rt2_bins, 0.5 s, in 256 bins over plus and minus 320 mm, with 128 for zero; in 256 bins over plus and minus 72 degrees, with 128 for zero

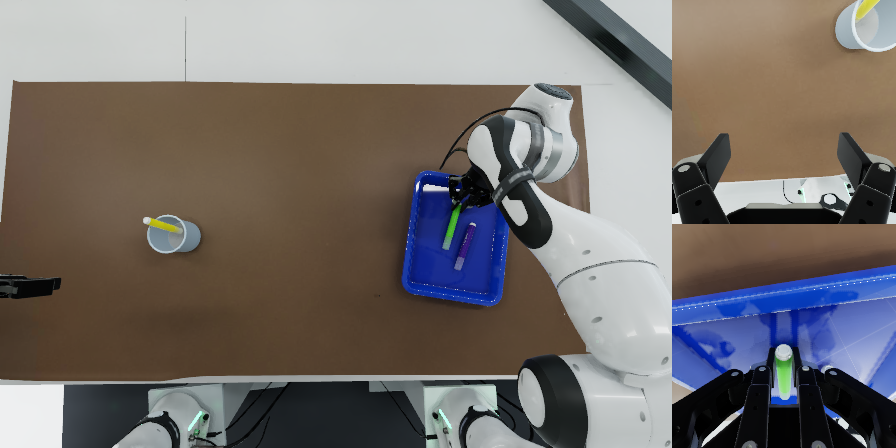R 571 -370 37, -47 17 -87, -34 -94 0, 20. L 402 515 261, 0 0 -100, -9 -100 0, 86. Camera 442 -23 870, 10 -3 -99, -1 -100 3

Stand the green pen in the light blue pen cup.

0 128 128 128 128 128 128 254 128 128 128 128 128 128 4
